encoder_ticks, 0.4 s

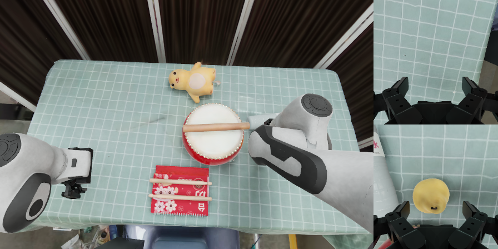R joints -7 14 4 -137 -3 150 40, 500 -282 90, -1 -1 -100, -100 -5 1, 85. L joints -13 -26 33 -168 24 143 32, 314 331 150, 0 0 -100, -98 -19 0, 85. Camera 262 -3 827, 36 3 -93, 11 -99 1
1963,2206,2090,490,2019,3755,2508,85,1901,1749,2423,138,2318,3673,2414,85

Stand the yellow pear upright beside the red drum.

1968,2273,2084,508,2011,3811,2516,85,1901,1749,2423,138,2318,3673,2414,85
